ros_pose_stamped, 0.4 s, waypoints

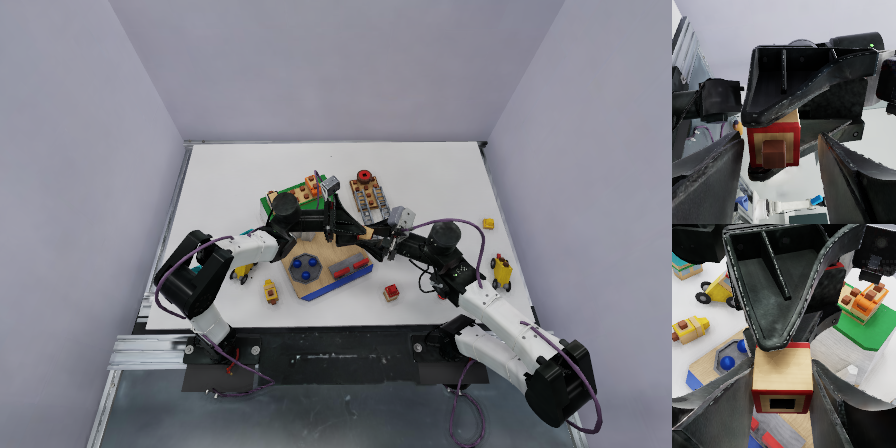R 219 -65 241, 40 92 -2, 91 -40 11, 31. L 220 -60 246, -4 -100 7, -8 7 99, 54. Camera -173 14 950, 51 -2 -86, -1 -100 1
right_pose: {position: {x: 0.2185, y: -0.0653, z: 0.2411}, orientation: {x: -0.575, y: -0.425, z: -0.605, w: 0.349}}
right_gripper: {position: 0.0311}
left_pose: {position: {x: 0.2204, y: -0.0599, z: 0.2460}, orientation: {x: 0.681, y: -0.044, z: 0.017, w: 0.730}}
left_gripper: {position: 0.0543}

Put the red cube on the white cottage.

right_pose: {position: {x: 0.2185, y: -0.0653, z: 0.2411}, orientation: {x: -0.576, y: -0.425, z: -0.605, w: 0.349}}
right_gripper: {position: 0.0173}
left_pose: {position: {x: 0.2207, y: -0.0601, z: 0.2451}, orientation: {x: 0.682, y: -0.043, z: 0.017, w: 0.730}}
left_gripper: {position: 0.0176}
